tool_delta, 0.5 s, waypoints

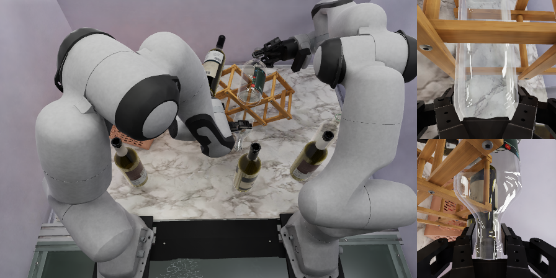R 184 703 749, -94 0 -34, 1 -100 -3, 29. L 137 864 541, 73 58 35, 66 -73 -16, 59. Camera 935, 1 87 50, 100 -1 0

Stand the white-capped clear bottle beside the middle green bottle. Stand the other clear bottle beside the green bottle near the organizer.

R500535499500500500471 L505510493500500500460
